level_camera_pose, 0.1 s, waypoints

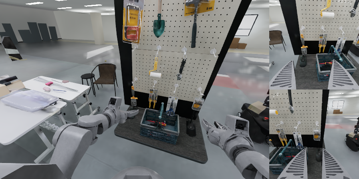R 378 416 393, 25 38 89, 96 3 -28, 49. L -42 445 532, 34 44 83, 93 -2 -37, 119. Base. Camera 821, 0 50 87, 100 0 0
R594604348525538589596503472049 L490611383534544583593498463119 B500500500

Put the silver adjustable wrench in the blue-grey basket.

R593597357516533593598506481044 L489611383534544583593498464119
